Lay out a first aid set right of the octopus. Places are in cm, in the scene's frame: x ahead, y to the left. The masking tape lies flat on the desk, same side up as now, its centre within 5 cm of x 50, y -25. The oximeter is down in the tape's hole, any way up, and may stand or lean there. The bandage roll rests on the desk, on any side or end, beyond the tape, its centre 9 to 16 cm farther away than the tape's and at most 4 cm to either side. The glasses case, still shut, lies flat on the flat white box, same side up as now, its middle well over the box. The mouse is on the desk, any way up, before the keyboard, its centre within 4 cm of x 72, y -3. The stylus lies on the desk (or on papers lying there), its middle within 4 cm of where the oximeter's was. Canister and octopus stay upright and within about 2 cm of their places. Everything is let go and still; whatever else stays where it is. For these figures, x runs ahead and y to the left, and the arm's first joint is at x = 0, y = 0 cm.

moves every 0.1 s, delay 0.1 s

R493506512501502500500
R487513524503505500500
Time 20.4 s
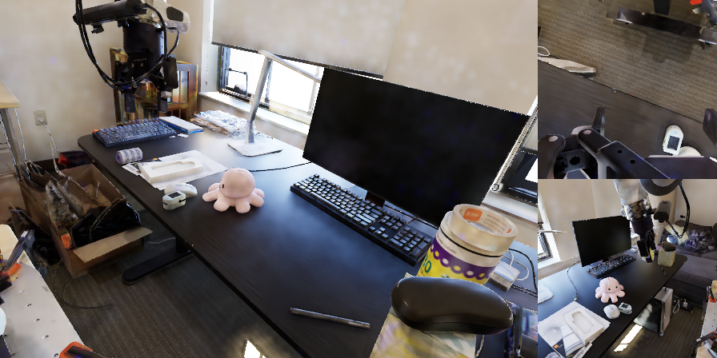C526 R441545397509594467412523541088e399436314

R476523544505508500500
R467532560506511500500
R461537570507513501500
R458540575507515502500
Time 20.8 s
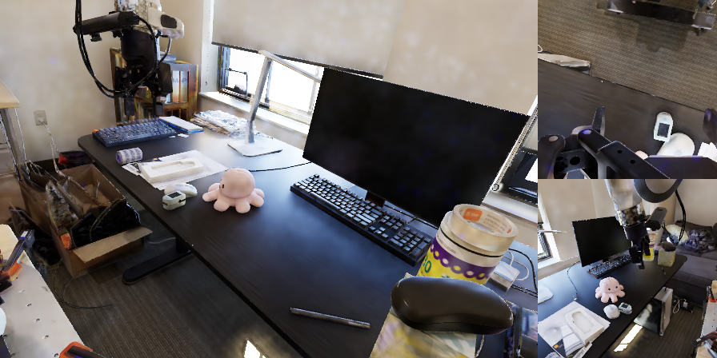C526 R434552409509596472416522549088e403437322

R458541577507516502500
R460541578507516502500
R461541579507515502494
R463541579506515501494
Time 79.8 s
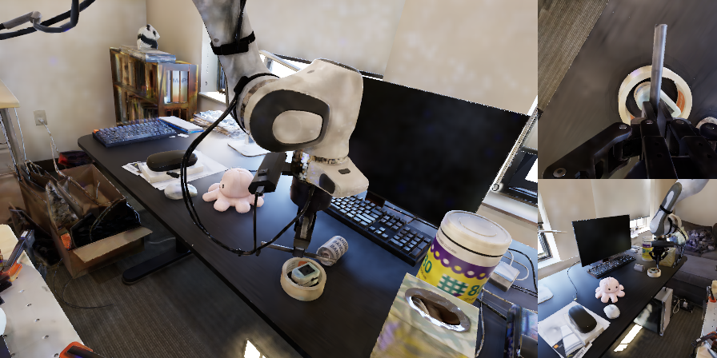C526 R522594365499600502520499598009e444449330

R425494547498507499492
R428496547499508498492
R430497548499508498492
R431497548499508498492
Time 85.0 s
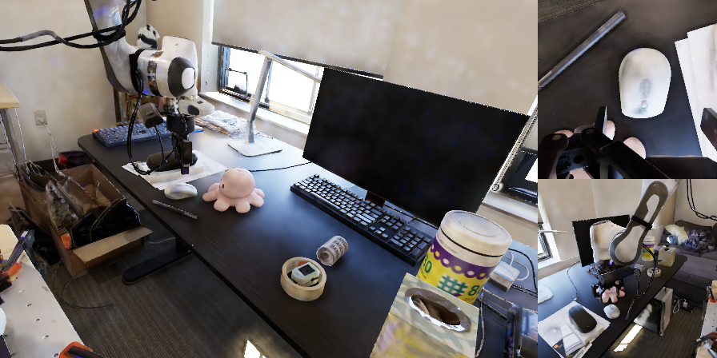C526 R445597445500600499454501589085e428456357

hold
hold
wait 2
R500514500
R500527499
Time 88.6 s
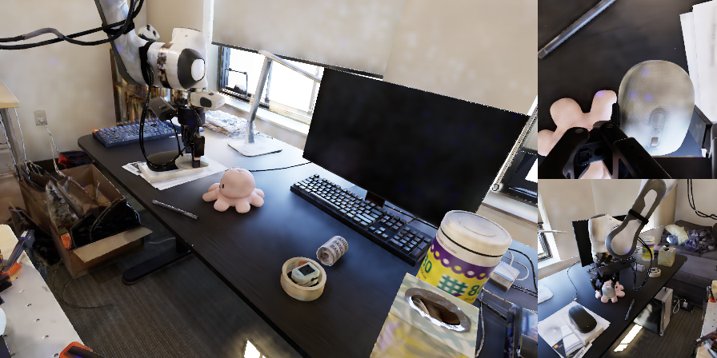C526 R455589447503600501448501586062e429454355

R562445489498492504490
R569459493499491505490
R575475496499491505490
R578486499499491505490
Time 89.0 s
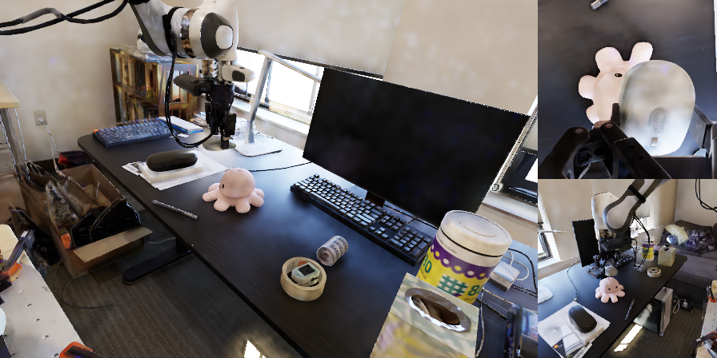C526 R475572443504600500443502582062e431450348

R579501502499491505490
R579511505499491506490
R576525507500491506490
R573535508500491505490
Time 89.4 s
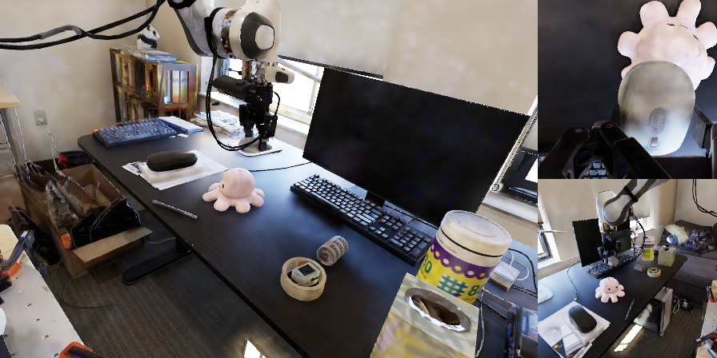C526 R500572441504600499438503578062e439455349

R561544508500493505490
R550549509500495504490
R537552509500496504490
R530554510500496503490
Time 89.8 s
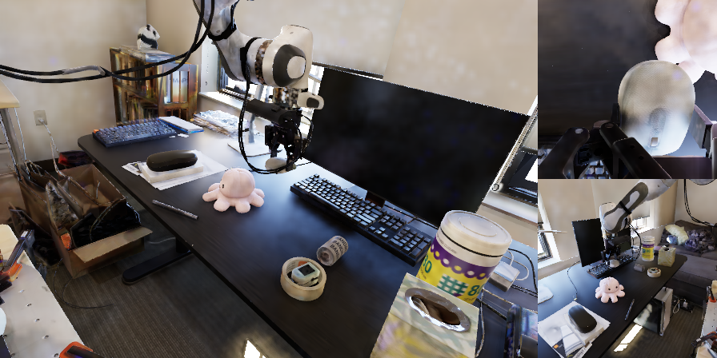C526 R519587440502600499435502576062e452469355

R524556510501497502490
R520557510501497502490
R515552509502497501490
R511546509502497501490
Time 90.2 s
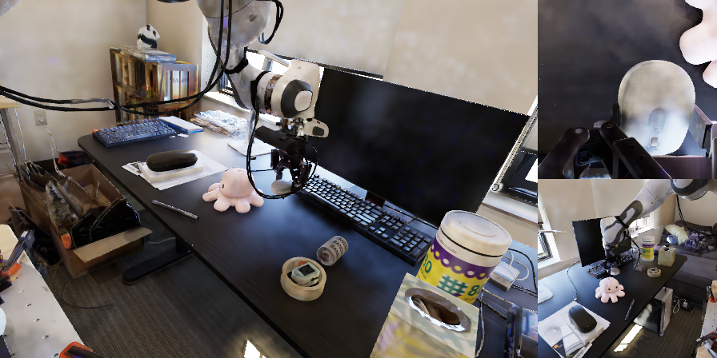C526 R523603440501600498434502575062e457480359

R509536508502497501490
R507528508
R507515508
R506506507
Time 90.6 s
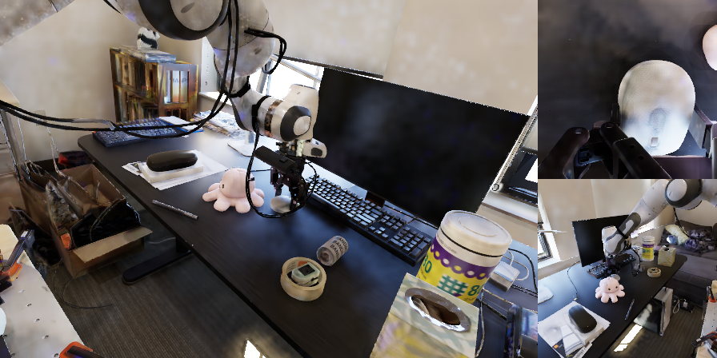C526 R525616441500600499434501575063e460489361

R505499506
R504499505
R503499504
R503499504
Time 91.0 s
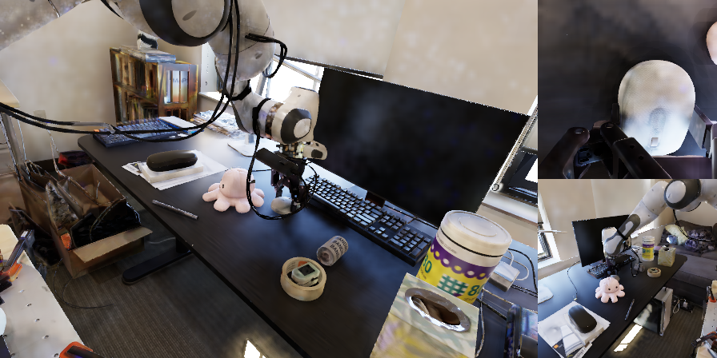C526 R525616441500600499434501575062e461490361

R502500504
R501500503
hold
hold
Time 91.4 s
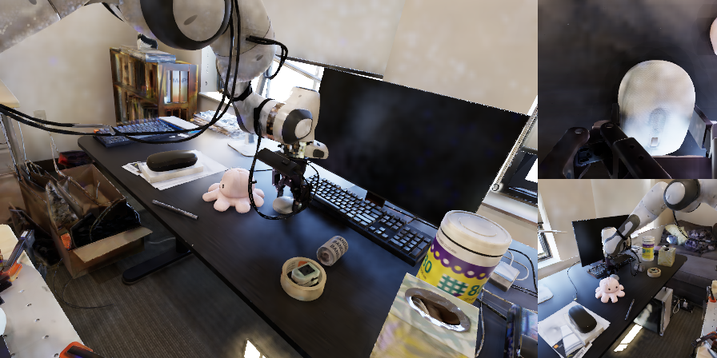C526 R527616442501600500432501573062e461491362

R497500499
R497500499
R497500499
R497500499
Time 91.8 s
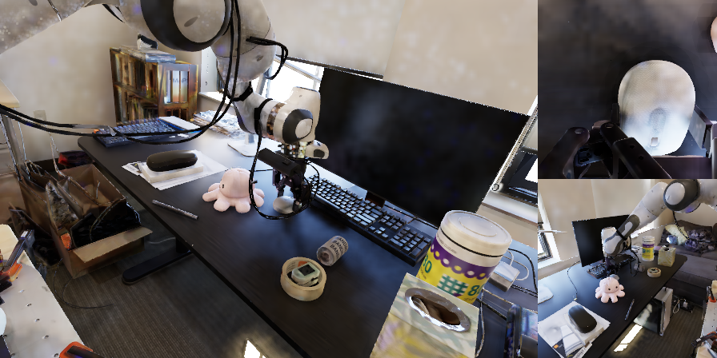C526 R527616442501600500432501573062e461491362

R497500500
R497500500
R498500500
hold
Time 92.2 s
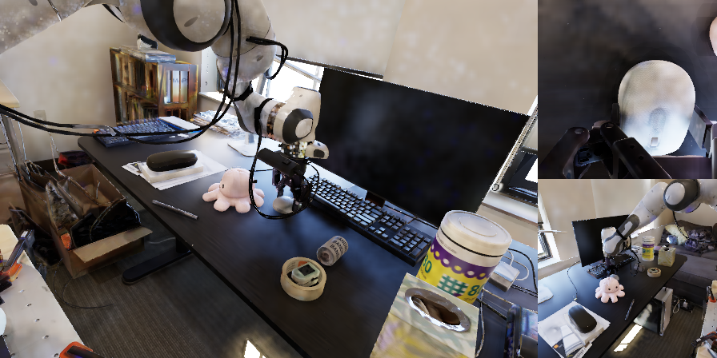C526 R526616442500600500432500574062e461491362

hold
R499500500500500500516
R499499500500500500516
R499478499500500500516
